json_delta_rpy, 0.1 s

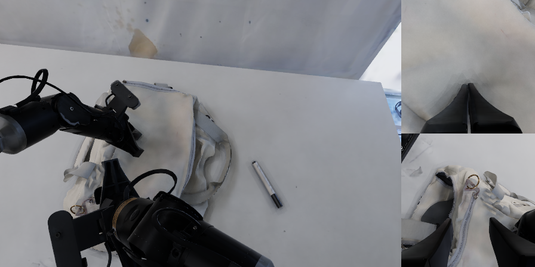R 177 137 218, 24 58 -77, 78 35 51, 44. L 382 177 123, 40 -29 -87, -61 -79 -2, 0. Camera 83 -32 640, 53 8 -84, 15 -99 0

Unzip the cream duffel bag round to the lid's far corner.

{"right": {"position": {"x": -1.9, "y": 3.8, "z": 0.1}, "rotation": {"roll": 0.3, "pitch": -0.3, "yaw": 0.7}, "grip": 0.45}, "left": {"position": {"x": 0.2, "y": -0.1, "z": -1.1}, "rotation": {"roll": -0.1, "pitch": 0.0, "yaw": 0.2}}}
